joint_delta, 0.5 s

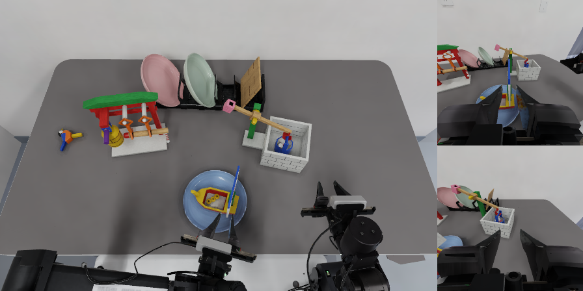R joints 5 12 22 -27 1 1, 229 -298 189, 94 3 -34, 2 -100 -1, 39. L joints -95 89 55 -19 -73 -51, 144 -32 198, 94 -25 -25, -26 -97 1, 25. Camera -3 -9 880, 45 -1 -89, 0 -100 1

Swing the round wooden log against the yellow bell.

R500500500500500500501 L492503509466495471501
